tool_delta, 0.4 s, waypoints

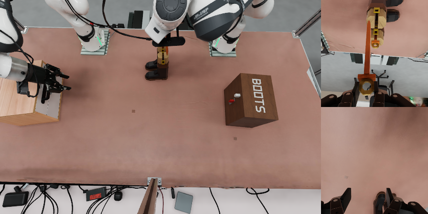R -479 651 355, 44 88 18, -31 -4 95, 66. L 26 473 560, 0 73 69, -100 5 -4, 28. Camera 936, 0 95 32, 100 0 0

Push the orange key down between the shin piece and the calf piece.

R501500500500500500501 L500511498496497505472
